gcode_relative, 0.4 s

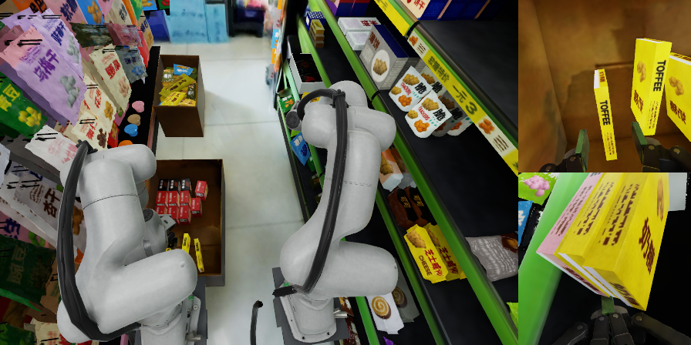R 751 -480 485, 51 -64 -57, 39 -42 82, 0. L 290 330 143, -9 0 -100, -1 -100 0, 56. Camera -103 11 1383, 53 -13 -84, -14 -99 6

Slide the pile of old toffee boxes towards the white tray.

T1 G91 G1 X0.0 Y22.3 Z3.1 A-0.1 B0.2 C4.3 S0.5
T2 G91 G1 X0.0 Y0.0 Z0.0 A0.0 B0.0 C0.0 S55.6
